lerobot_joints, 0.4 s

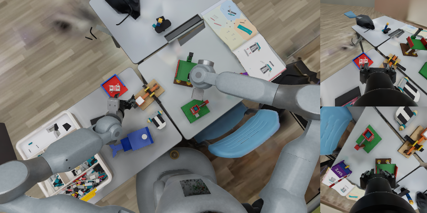R joints 37 61 -88 91 -14 4 -63, 536 -120 106, 25 -8 -96, 32 95 0, 23. L joints 137 29 -70 -116 -110 1 -33, 489 231 95, 60 -16 -78, -21 -98 3, 70. Camera 257 85 1165, 14 -2 -99, -10 -100 0
{"right_j1.pos": 37.0, "right_j2.pos": 60.8, "right_j3.pos": -87.8, "right_j4.pos": 91.5, "right_j5.pos": -14.4, "right_j6.pos": 3.6, "right_j7.pos": -63.0, "right_grip.pos": 23, "left_j1.pos": 136.6, "left_j2.pos": 28.7, "left_j3.pos": -69.7, "left_j4.pos": -116.3, "left_j5.pos": -110.2, "left_j6.pos": 1.2, "left_j7.pos": -33.2, "left_grip.pos": 70}

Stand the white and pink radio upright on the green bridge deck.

{"right_j1.pos": 37.0, "right_j2.pos": 60.8, "right_j3.pos": -87.8, "right_j4.pos": 91.6, "right_j5.pos": -14.3, "right_j6.pos": 3.8, "right_j7.pos": -63.1, "right_grip.pos": 23, "left_j1.pos": 135.7, "left_j2.pos": 29.5, "left_j3.pos": -69.9, "left_j4.pos": -109.8, "left_j5.pos": -114.8, "left_j6.pos": 7.2, "left_j7.pos": -30.5, "left_grip.pos": 70}
